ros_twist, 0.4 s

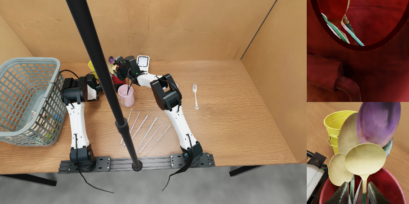R 543 148 124, 58 71 -40, 78 -63 -1, 20. L 541 156 31, 57 -81 -15, -82 -58 2, 89. Camera -181 -49 852, 55 -3 -84, -4 -100 1

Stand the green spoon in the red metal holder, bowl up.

right_twist: {linear: {x: -0.058, y: -0.046, z: 0.078}, angular: {x: -0.14, y: 0.08, z: 0.07}}
right_gripper: {position: 0.020}
left_twist: {linear: {x: 0.000, y: 0.000, z: 0.000}, angular: {x: 0.00, y: 0.00, z: 0.00}}
left_gripper: {position: 0.084}
